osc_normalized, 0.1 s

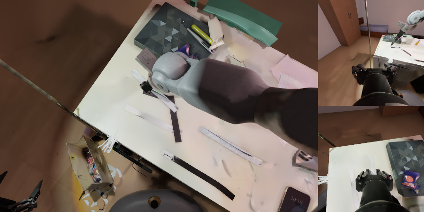R 597 -2 26, 25 24 -94, 71 -71 1, 31. L 297 343 155, 77 -21 -60, -27 -96 -1, 102. Camera 303 -30 890, 23 -1 -97, -5 -100 0

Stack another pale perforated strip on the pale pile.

[0.015, 0.011, -0.024, 0.000, 0.000, 0.000, 0.39, 0.000, 0.000, 0.000, 0.000, 0.000, 0.000, -1.00]
